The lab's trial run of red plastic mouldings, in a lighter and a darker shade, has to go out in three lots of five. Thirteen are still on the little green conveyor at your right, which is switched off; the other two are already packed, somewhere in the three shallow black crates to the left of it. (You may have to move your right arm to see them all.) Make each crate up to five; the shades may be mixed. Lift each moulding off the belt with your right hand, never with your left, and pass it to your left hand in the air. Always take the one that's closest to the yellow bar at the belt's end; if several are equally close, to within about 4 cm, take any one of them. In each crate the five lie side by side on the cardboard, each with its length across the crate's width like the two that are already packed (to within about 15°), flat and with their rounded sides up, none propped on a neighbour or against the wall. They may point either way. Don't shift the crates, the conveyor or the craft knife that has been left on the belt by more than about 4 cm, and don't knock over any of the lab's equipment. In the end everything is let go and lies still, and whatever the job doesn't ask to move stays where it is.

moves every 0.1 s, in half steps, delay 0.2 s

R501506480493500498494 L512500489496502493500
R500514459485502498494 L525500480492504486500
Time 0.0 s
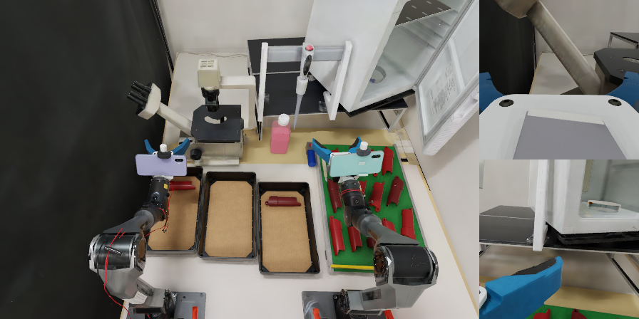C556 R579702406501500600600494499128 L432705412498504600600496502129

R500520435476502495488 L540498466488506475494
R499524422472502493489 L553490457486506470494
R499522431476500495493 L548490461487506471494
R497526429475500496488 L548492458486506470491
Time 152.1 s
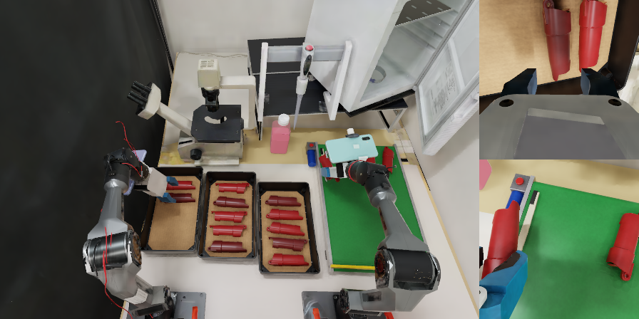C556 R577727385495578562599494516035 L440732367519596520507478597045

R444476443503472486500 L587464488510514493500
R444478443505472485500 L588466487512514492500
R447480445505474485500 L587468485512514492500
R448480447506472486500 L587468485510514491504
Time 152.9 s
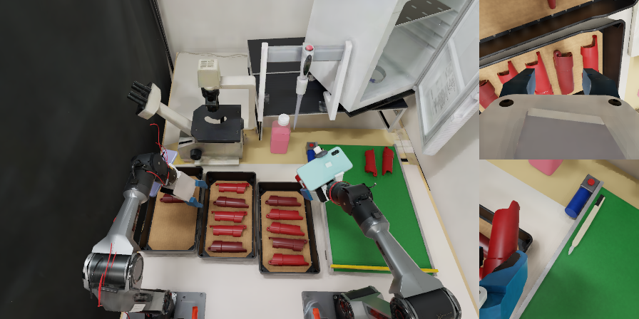C556 R556723366485578561587481546035 L466724360527594521524472593048

R458484457507472490500 L587470491507514490500
R458484457507472490500 L589468494509514489500
R457484456509470489500 L592468494508514488500
R459484459509472489500 L587474494506514489500
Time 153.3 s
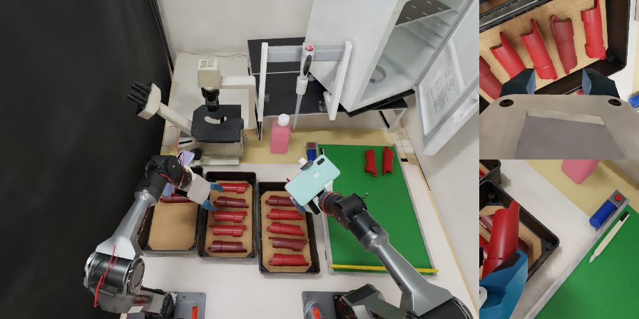C556 R548723358479578559577476558035 L479722356532593519533470590048

R461486460509472489500 L589478494503512489505
R463486463509472489500 L587482494503512489505
R466486466509474492500 L582482495503510489500
R478486479507482493500 L562484500503506492500
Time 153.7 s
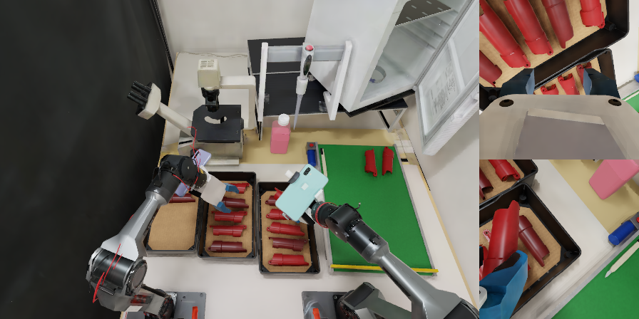C556 R540722350473577557565470570035 L492720353536592517540468586051

R484488485507486496500 L554484502503504492500
R485488487507488496500 L549486503503504492500
R485488487507488496500 L547488503503504492500
R488486490507488496500 L542488505503502492500
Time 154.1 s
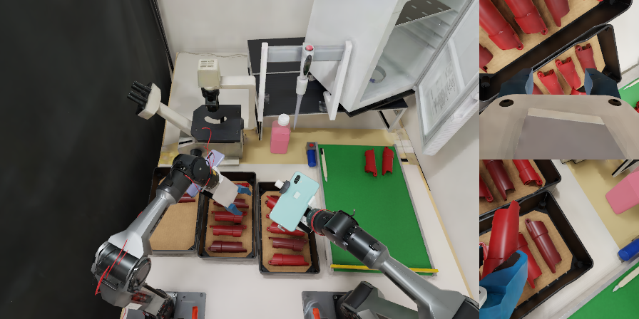C556 R535722345469577556555467577035 L501719351539591515544467584053

R493486493507490496500 L538486506502502493500
R496486496506492497500 L535486506502500493500
R494488497506492497500 L532486506502500493500
R494488497504492496500 L530490503500502492500
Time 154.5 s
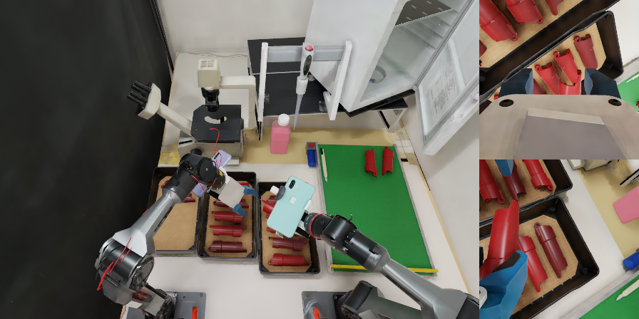C556 R532722342466577555550466579035 L505719351540591514546467582053

R493488495506492495500 L530490503502502493500
R496488498507494496500 L525490504502502493500
R498486504506496497500 L521488505502500493500
R502486509 L517488509502498493500
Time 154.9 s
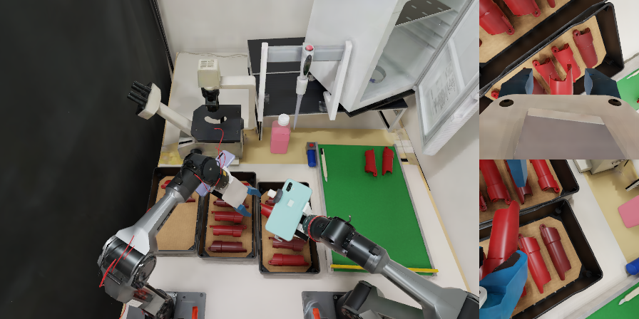C556 R531722341465577553546465581035 L508719350541591513547467582053

R504486507 L515488508503498494500
R503486506 L515488508503500494500
R501486507 L515488508503498494500
R501486507 L511490509503498494500
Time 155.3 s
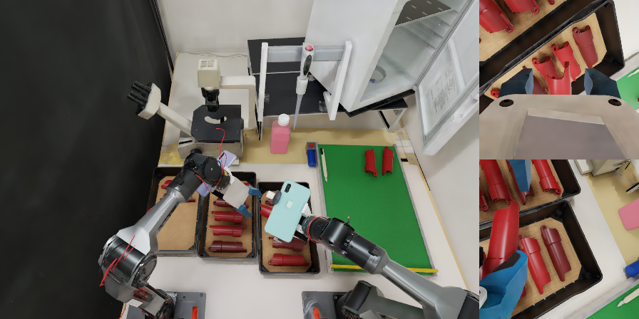C556 R530722340465577553545464581035 L509719350541590513547467582053

R501486507 L508494506
R500490506 L506496503
R501496504
hold
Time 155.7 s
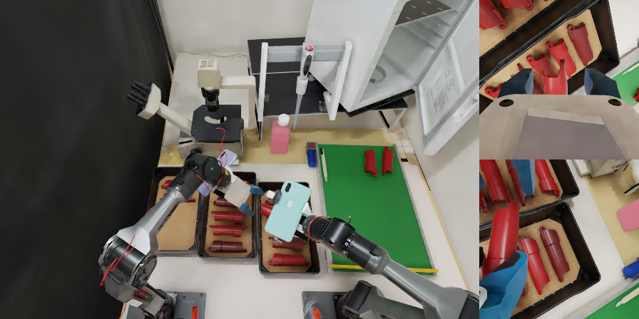C556 R530720341465577554545463581035 L510718351543589514546465582053

hold
hold
L517520492496494493500
L535538484492488486500
L545542481493488487500
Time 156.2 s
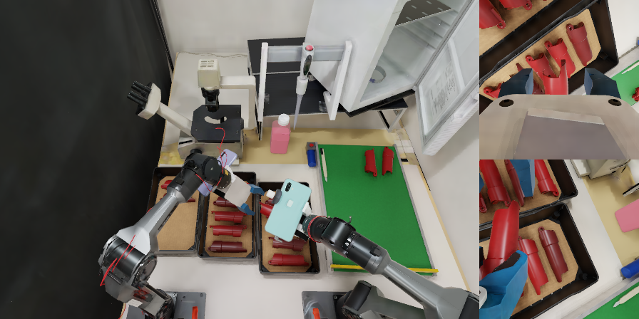C556 R531720341465576554545463581035 L511718351543589514545465582053

L546530482495492491500
L537514487499496496500
L529512490
L516514494
